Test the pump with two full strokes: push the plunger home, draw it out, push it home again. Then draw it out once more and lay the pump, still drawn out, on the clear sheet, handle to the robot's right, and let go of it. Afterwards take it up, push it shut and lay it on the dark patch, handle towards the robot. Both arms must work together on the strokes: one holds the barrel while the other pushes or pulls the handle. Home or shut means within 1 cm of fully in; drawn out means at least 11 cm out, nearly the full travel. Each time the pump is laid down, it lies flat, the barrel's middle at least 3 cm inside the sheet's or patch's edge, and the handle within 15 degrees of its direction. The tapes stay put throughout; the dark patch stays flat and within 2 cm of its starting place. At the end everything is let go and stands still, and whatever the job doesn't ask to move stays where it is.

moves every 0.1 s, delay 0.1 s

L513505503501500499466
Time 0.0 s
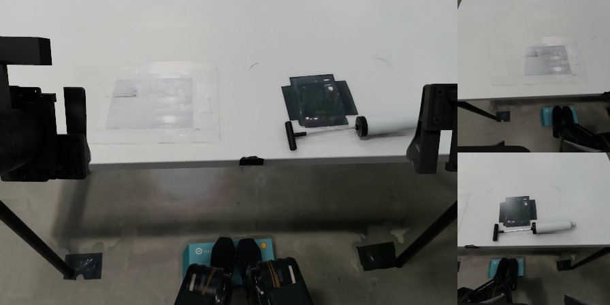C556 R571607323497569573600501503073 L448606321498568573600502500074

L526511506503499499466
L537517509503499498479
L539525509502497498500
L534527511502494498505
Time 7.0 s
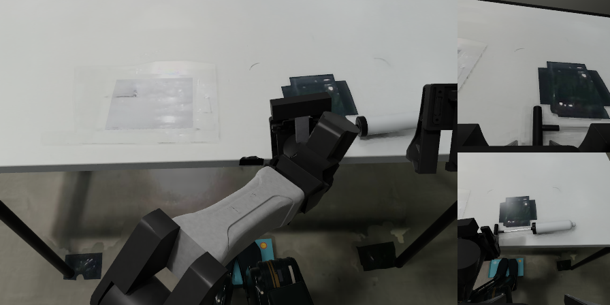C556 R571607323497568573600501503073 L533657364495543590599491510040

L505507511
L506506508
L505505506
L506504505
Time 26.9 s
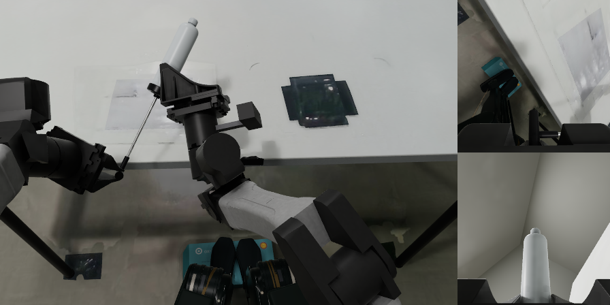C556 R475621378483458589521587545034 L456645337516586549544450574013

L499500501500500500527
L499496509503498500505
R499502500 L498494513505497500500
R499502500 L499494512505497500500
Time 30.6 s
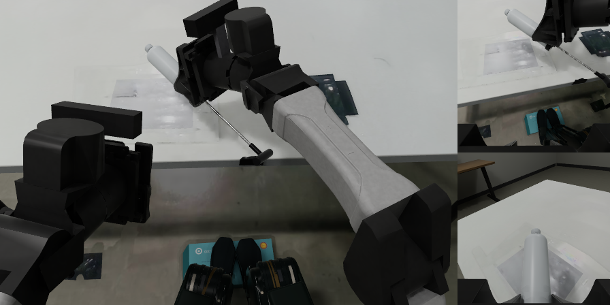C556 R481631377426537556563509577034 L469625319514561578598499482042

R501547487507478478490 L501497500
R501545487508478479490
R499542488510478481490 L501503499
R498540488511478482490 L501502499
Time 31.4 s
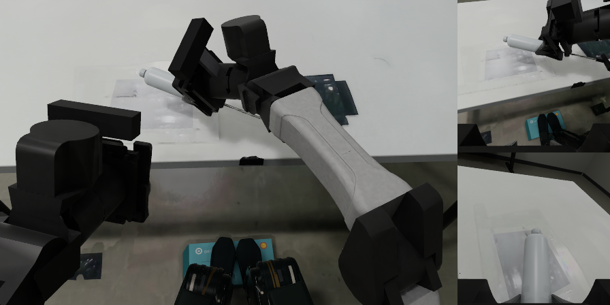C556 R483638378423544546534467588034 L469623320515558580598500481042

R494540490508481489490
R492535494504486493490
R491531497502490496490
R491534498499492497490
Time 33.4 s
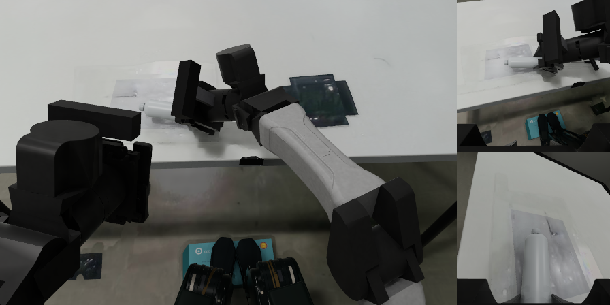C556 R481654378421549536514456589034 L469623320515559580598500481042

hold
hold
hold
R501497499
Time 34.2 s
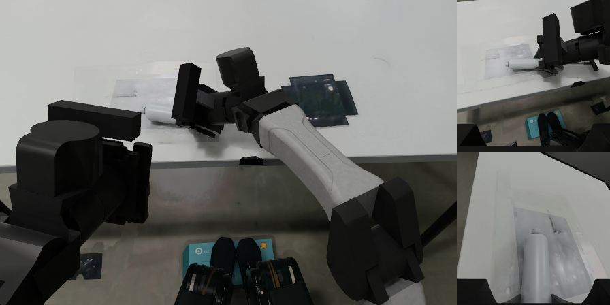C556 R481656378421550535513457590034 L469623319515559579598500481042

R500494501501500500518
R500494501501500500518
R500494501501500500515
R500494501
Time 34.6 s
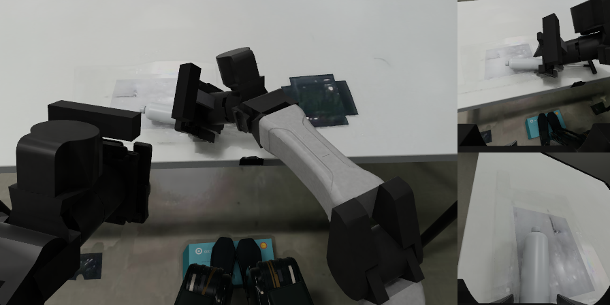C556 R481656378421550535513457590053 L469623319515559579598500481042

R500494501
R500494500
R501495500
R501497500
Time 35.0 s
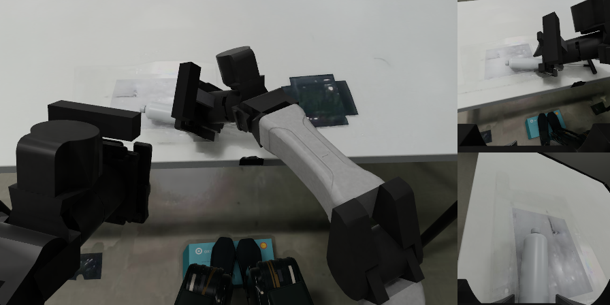C556 R481655378421550536513457589051 L469623319515559579598500481042

R501497500
R500497499
R501491496
R501486492
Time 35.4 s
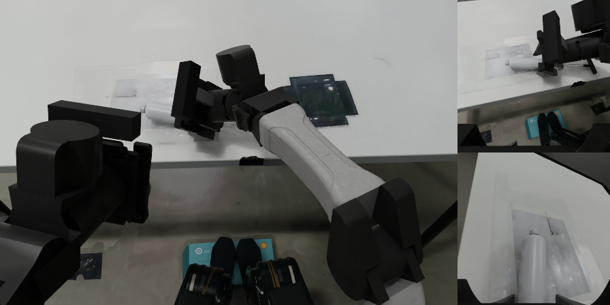C556 R481654378421549536513456589051 L469623319515559579598500481042

R504479489
R506475486
R510478484
R514488483496500498500
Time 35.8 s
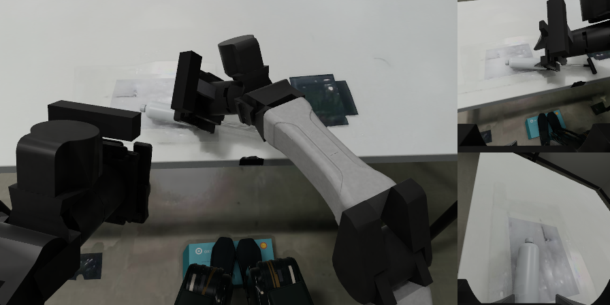C556 R481645377420547538514454587051 L469623319515559579598500481042

R512504486494500497500
R508517489493500497500
R505525490492500497500
R505527490492500497500
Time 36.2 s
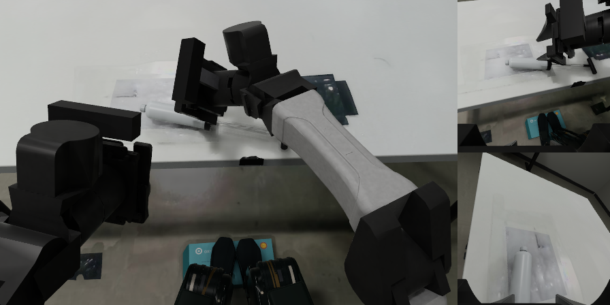C556 R482638375419545538514452586051 L469623319515559579598500481042

R504523491493500497500
R504519492494500498500
R503513494495500498500
R502507496497500499500
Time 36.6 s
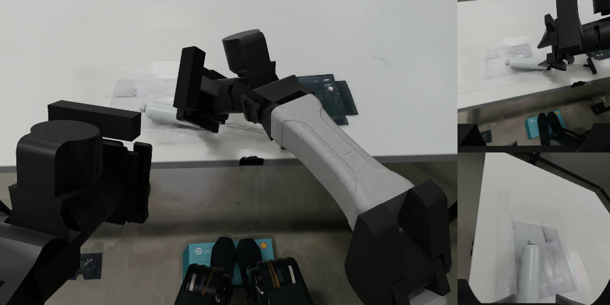C556 R483643373420549536513455588051 L469623319515559579598500481042

R501501498
hold
hold
hold
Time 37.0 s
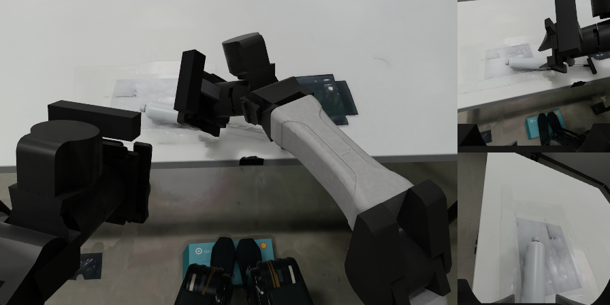C556 R484644373421550535513457589051 L469623319515559579598500481042

hold
hold
hold
hold
hold
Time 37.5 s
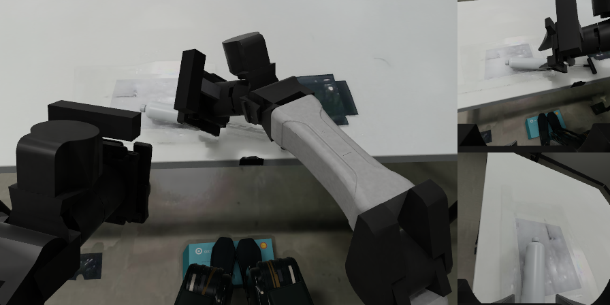C556 R484644373421550535513457589051 L469623319515559579598500481042

hold
R497509505497501501505
R495515509495503502505
R493520511493504503500
R493523512494503502500
R495535510493502500500
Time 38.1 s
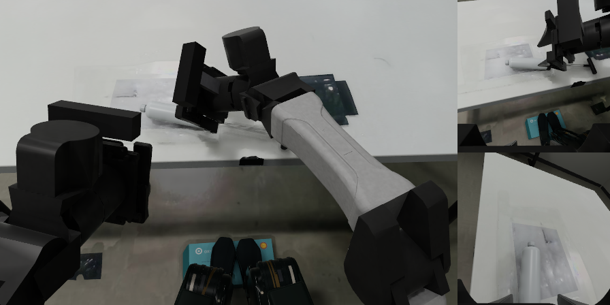C556 R482641374420547537516458589056 L469623319515559579598500481042

R497541509493502499500
R498540509494501498500
R498536509496501499500
R499532510497501499500
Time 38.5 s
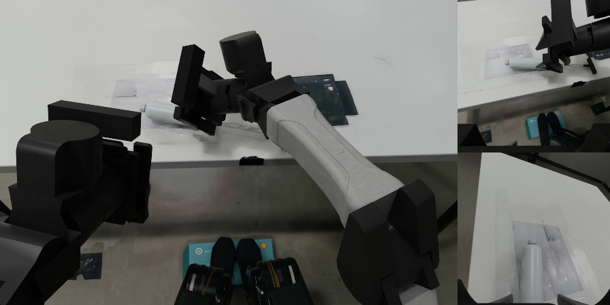C556 R482646375420548536517461590056 L469623319515559579598500481042

R499530510
R498532511
R498532510
R497528510
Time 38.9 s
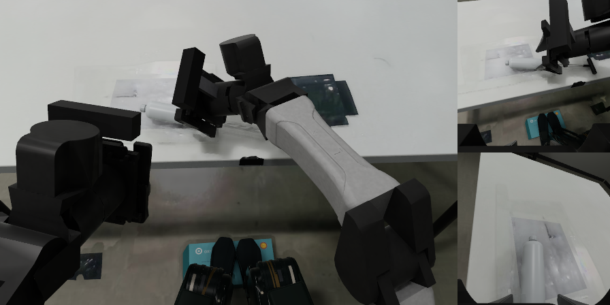C556 R482648375421549535517462591056 L469623319515559580598500481042

R498523509
R497521509
R497521509
R497521509
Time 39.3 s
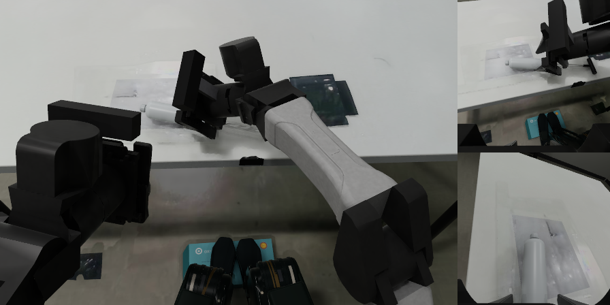C556 R482650376421550535517462591056 L469623319515559580598500481042

R498520507
R499515505
R499505504
R499497504
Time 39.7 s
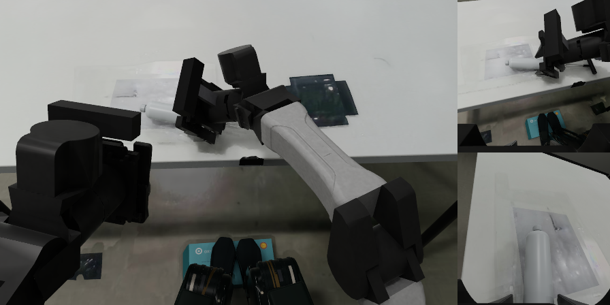C556 R482656377421551534517464592056 L469623319515559580598500481042

R499493503
R499495502
hold
hold
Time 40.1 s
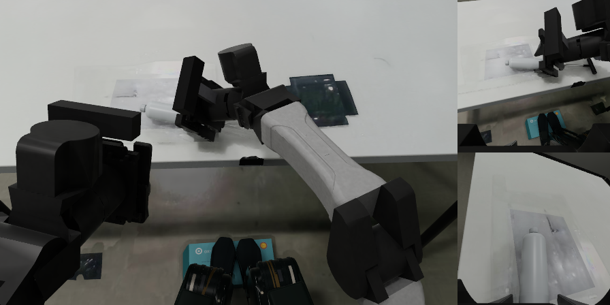C556 R481655378421550535517463591056 L469623319515559580598500481042

hold
R500501499500500500466 L500500500500500500460
R500501499500500500466 L500500500500500500460
R500501499500500500479 L500500500500500500472
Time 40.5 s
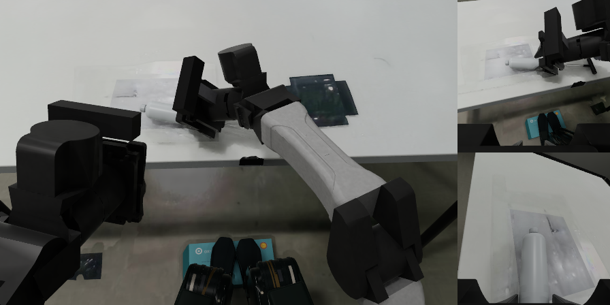C556 R481655378421550535517463591038 L469623319515559580598500481017

R500501499500500499489 L500500500500500500494
R500501499500500500489
R501501499500500500489
hold
hold
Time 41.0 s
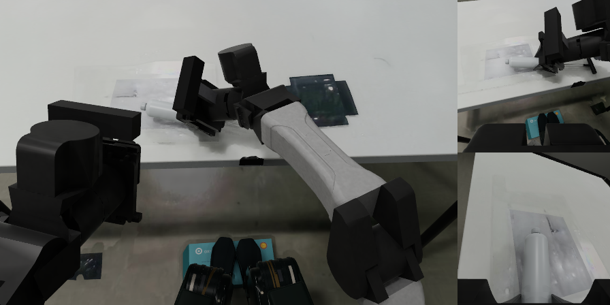C556 R481655378421550535517463591034 L469623319515559580598500481000

hold
R501491499 L514504500502502499500
R501482498 L527508500505505497500
R504476496495505501490 L537511500508506496500
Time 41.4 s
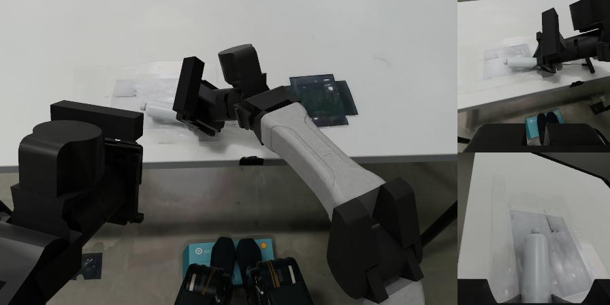C556 R481655378421549535517462591034 L472623319517558579598500479000

R507471494492510503490 L538516501510505495500
R511474493488514505490 L535514502511503495500
R515472493487517505490 L534508505513502494500
R518467493487518506490 L534504508515501493500
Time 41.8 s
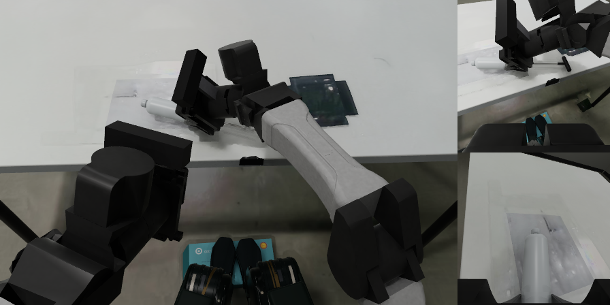C556 R482653377422550537525471592034 L486629317528554579594499467000

R520463495488519506490 L535504508515501492500
R522463497489520507490 L535508508513501493500
R523466498488520507490 L535510508512501493500
R524470498488520507490 L534510507512502493500
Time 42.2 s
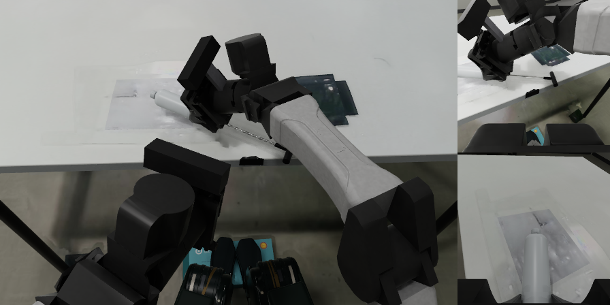C556 R486649376425551542541485590034 L499632317537543582591499459000

R524472499488520506490 L534510506513502493500
R525474498488519506490 L534509505513502492500
R525474497488519506490 L535508505513502492500
R527475496487519506490 L534507505514502492500
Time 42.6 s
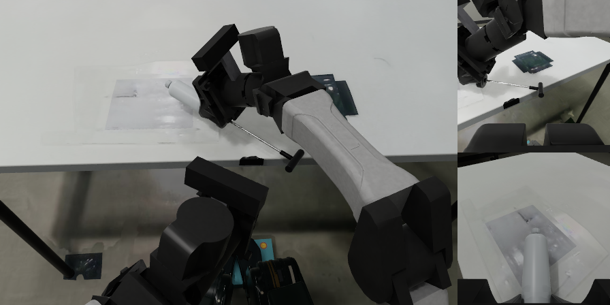C556 R492647377430552548556499583034 L513636317546534582588498452000

R528476496486520506490 L534505505514502492500
R529478496486520506490 L533505505514503493500
R529479496487519506490 L531504504514503493500
R522479495490514505490 L519500504512501495500
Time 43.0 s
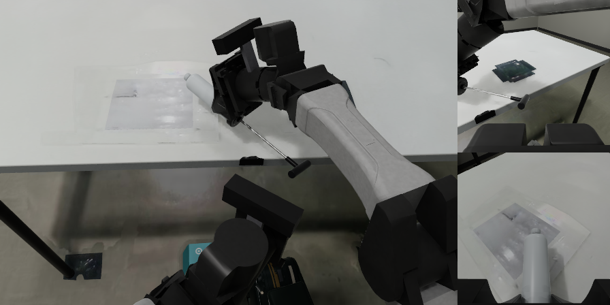C556 R499645378435555553569513571034 L527640318553524581584498446000

R520479494492513504490 L514500503510500495500
R517480494492511503490 L511499503510499496500
R516480493493511503490 L512502502509500497500
R516479494494510503490 L510504501507500498500
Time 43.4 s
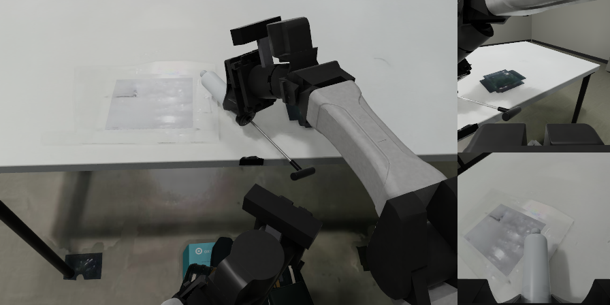C556 R504646378439557555576522561034 L534641318558515580581498442000

R513477495496508502490 L505500502506499498500
R514477495496507502490 L500496503505498498500
R514477495496507501490 L497494504505497498500
R514476496497508502490 L496495503504497499500
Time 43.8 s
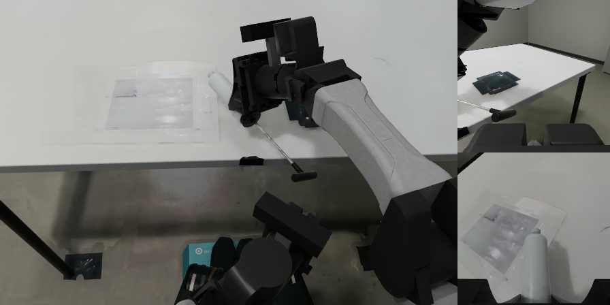C556 R507646378441559555579527555034 L537643318559513580580499440000

R515475497497508502490 L495497503503497499500
R514473498498508502490 L495499502503497500500
R513473498498508502490 L495499502503497500500
R510472497500506501490 L495501502502498500500
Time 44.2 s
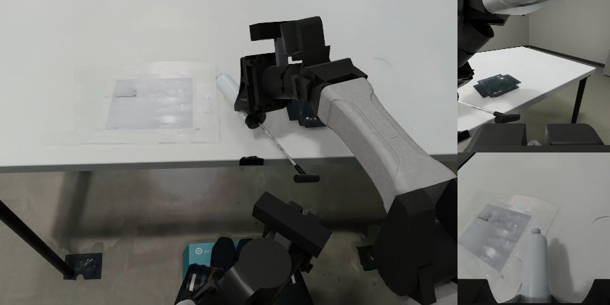C556 R510647378443561555581531549034 L537642318559510580581500441000

R507471497501504501490 L496503501
R505471497502503500490 L496506499
R504471497502503500490 L496507499
R504471497502503500490 L497506499
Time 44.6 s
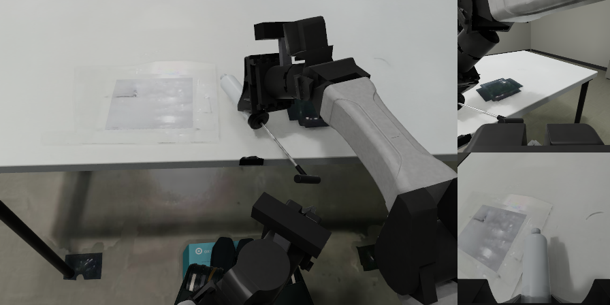C556 R511648378445562556583532546034 L537641319558508581581500442000

R504470498503502500490 L498504500
R503471499503502501490
R502476499503501501490
R502487500
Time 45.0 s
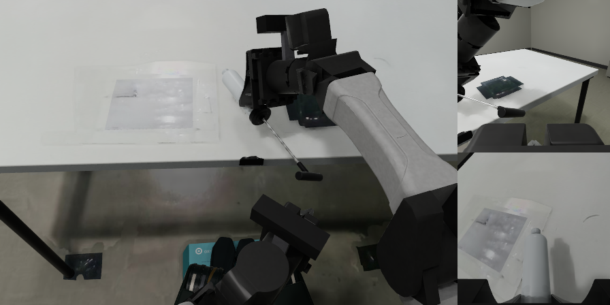C556 R511642378446561558583532545034 L536642319558509581581501442000

hold
R501509500
R501512499
R500511500
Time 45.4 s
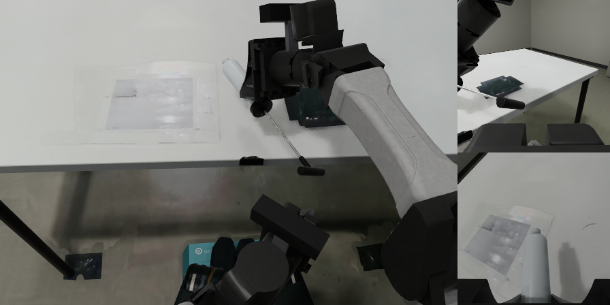C556 R512637378445559559583531546034 L536642319558509581581501442000

R499510501
R499509501
R499509501
R499509501
R499509501
R499509501
R500509501 L508496510500507500500
R500508501 L516491520500514500500
R500507501 L522487531500519500500
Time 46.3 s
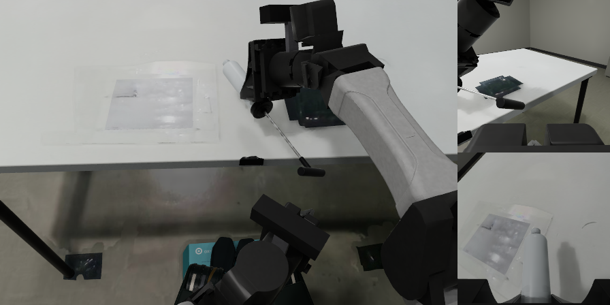C556 R512638378445560559583531545034 L537642319559509580580500440000

R500504500 L525480537501522499500
L516482534501519499500
L506489531500515501500
L496497530499510502500
